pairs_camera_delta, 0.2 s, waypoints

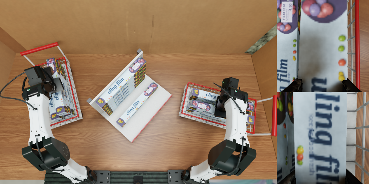R 436 105 866, 33 39 86, -28 91 -31, 37. L -434 -38 872, -16 -17 97, 94 -31 11, 36. Camera 988, 0 -32 -95

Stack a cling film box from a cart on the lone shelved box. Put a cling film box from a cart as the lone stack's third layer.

R: position x=-1 y=+2 z=-1 rotation rx=-0.1 ry=+0.0 rz=-0.1 grip=-37 | L: position x=+1 y=+2 z=+1 rotation rx=-0.4 ry=+0.0 rz=+0.0 grip=-36
